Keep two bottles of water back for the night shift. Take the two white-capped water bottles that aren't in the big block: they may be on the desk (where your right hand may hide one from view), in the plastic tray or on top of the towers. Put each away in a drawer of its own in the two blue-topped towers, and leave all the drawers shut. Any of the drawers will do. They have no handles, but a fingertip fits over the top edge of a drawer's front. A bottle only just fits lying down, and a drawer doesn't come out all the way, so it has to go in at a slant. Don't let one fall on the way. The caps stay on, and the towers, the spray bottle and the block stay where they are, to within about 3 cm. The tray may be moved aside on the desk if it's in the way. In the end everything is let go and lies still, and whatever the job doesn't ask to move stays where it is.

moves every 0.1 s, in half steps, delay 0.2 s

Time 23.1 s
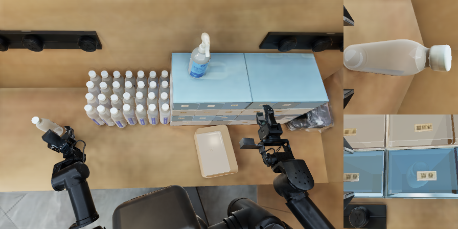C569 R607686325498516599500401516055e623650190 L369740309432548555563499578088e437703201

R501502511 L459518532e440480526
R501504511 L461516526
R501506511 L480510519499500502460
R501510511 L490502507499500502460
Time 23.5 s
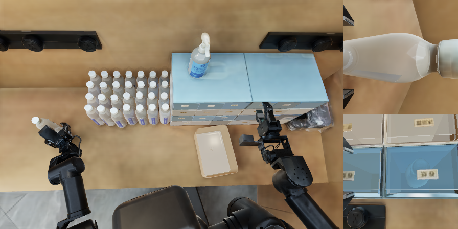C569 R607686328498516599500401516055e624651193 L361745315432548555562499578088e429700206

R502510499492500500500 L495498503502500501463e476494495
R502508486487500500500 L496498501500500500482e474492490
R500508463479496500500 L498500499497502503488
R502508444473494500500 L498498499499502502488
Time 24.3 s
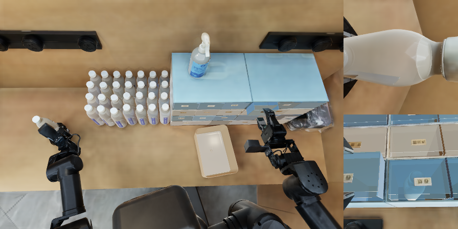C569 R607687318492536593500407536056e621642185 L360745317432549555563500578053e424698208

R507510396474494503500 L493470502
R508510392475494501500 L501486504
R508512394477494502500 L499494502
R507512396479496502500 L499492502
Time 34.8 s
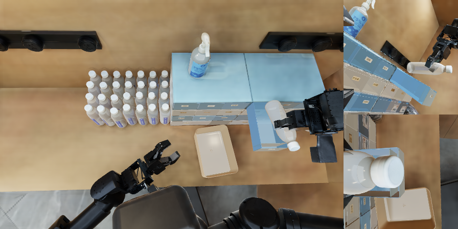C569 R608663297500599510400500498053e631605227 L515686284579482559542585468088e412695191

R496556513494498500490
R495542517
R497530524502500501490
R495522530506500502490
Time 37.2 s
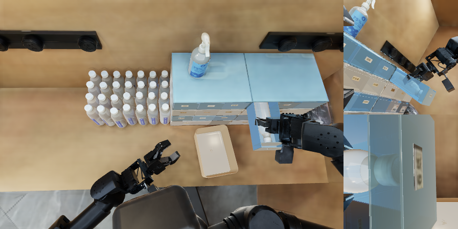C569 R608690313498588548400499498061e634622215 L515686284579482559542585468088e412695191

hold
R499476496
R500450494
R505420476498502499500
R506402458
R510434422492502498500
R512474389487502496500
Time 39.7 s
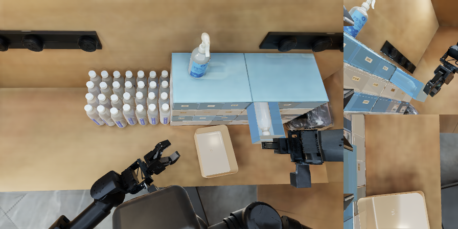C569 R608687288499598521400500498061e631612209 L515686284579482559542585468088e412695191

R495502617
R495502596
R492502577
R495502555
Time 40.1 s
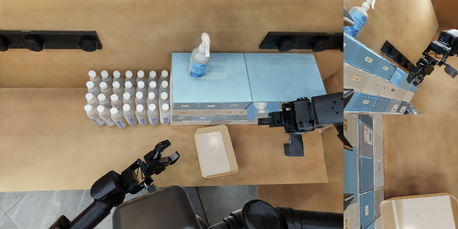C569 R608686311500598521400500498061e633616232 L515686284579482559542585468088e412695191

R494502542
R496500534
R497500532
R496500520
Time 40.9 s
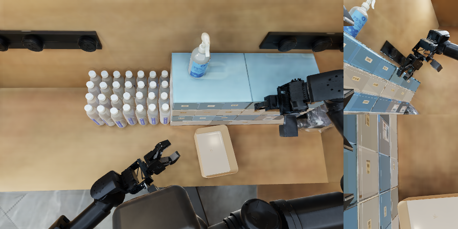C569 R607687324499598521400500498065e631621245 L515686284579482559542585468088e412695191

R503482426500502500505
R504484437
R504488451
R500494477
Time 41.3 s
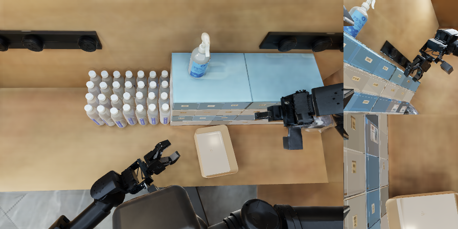C569 R607684312499598521400500498089e633616235 L515686284579482559542585469088e412695191

R500496494
hold
hold
hold
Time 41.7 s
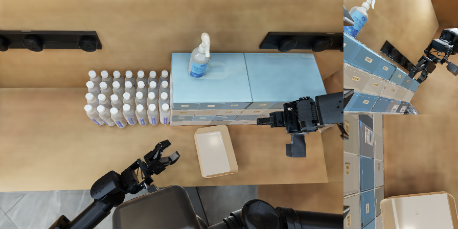C569 R608683307500598521400500498089e633614229 L515686284579482559542585469088e412695191

hold
hold
hold
hold
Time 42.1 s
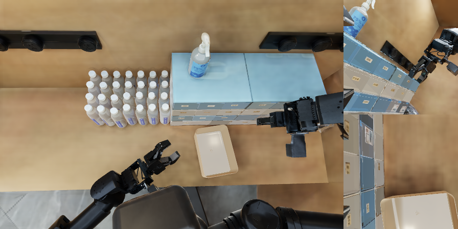C569 R608683307499598521400500498089e633614229 L515686284579482559542585469088e412695191

hold
hold
hold
hold
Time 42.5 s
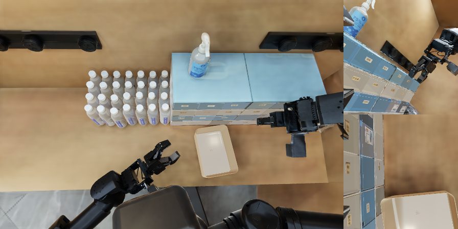C569 R608683307499598521400500498089e633614229 L515686284579482559542585469088e412695191

hold
hold
hold
hold
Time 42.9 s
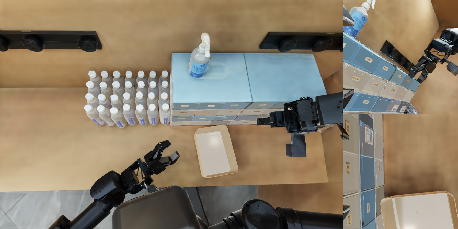C569 R608683307499598521400500498089e633614229 L515686284579482559542585469088e412695191

done
